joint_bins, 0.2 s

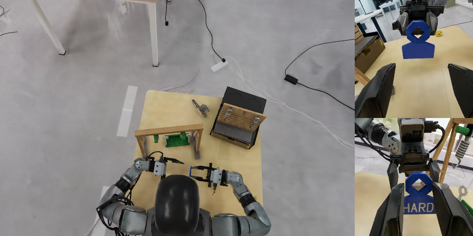R joints -18 -51 32 0 41 -39 58, 196 -49 141, 8 100 3, 97 -8 21, 27. L joints -26 47 -32 -4 -30 -19 -60, 201 2 117, -7 -99 -11, -96 10 -27, 58. Camera 9 22 1073, 42 1 -91, 7 -100 2

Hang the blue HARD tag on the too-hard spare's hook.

128 128 128 128 128 128 128 0 128 128 128 128 128 128 128 180
